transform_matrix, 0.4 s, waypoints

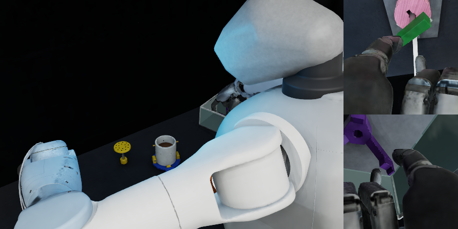R 506 -360 52, 1 5 -100, -99 17 -1, 28, tips -53 -75 198, -50 -109 198, -27 -76 98, -7 -80 92, 11 -87 83. L 509 383 121, 5 3 -100, 94 32 6, 30, tips -49 77 197, -47 115 197, -22 76 100, -3 78 94, 16 85 83. Camera -194 547 797, 63 -56 -55, -66 -75 0
right matrix: -0.168 -0.986 0.014 0.506 -0.985 0.169 0.045 -0.360 -0.047 -0.007 -0.999 0.052; gripper: 0.028; thumb: -0.053 -0.075 0.198; index: -0.050 -0.109 0.198; middle: -0.027 -0.076 0.098; ring: -0.007 -0.080 0.092; little: 0.011 -0.087 0.083
left matrix: -0.323 0.945 0.053 0.509 0.946 0.322 0.027 0.383 0.009 0.059 -0.998 0.121; gripper: 0.030; thumb: -0.049 0.077 0.197; index: -0.047 0.115 0.197; middle: -0.022 0.076 0.100; ring: -0.003 0.078 0.094; little: 0.016 0.085 0.083

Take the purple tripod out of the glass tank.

right matrix: -0.160 -0.987 0.014 0.507 -0.986 0.161 0.045 -0.359 -0.047 -0.006 -0.999 0.050; gripper: 0.000; thumb: -0.048 -0.085 0.193; index: -0.045 -0.098 0.193
left matrix: -0.323 0.945 0.053 0.509 0.946 0.322 0.028 0.383 0.009 0.060 -0.998 0.121; gripper: 0.032
